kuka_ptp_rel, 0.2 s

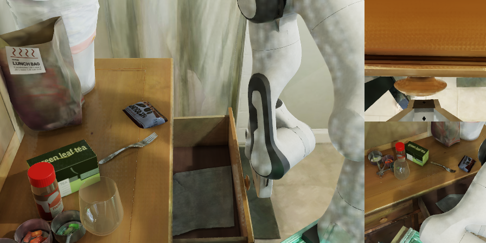R joints -3 53 -7 -147 -16 201 -4, 332 -49 -187, 1 0 -100, 84 -54 1, 0. Camera -307 657 757, 65 -45 -61, -57 -82 0

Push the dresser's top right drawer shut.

PTP_REL {A1 -5.93, A2 -1.37, A3 5.26, A4 2.58, A5 -2.67, A6 -7.97, A7 0.05}
